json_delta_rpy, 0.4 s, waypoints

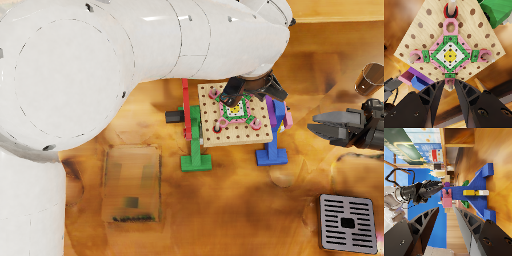R 389 -233 127, 24 97 0, 0 0 -100, 35. L 465 -98 155, 21 -17 -96, 67 74 1, 30. Camera 94 39 784, 42 -1 -91, -4 -100 0

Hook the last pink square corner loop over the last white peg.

{"right": {"position": {"x": -0.2, "y": 0.0, "z": -0.2}, "grip": 0.40}, "left": {"position": {"x": 0.3, "y": 11.1, "z": 44.4}, "grip": 0.35}}
